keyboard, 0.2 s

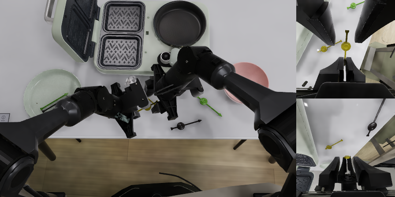R -20 775 271, -45 88 -15, 31 0 -95, 36. L -73 808 252, 38 92 12, 30 0 -95, 2. Camera 857, -4 94 34, 100 4 0

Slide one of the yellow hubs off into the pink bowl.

R> a8 f10 s4 L> x2
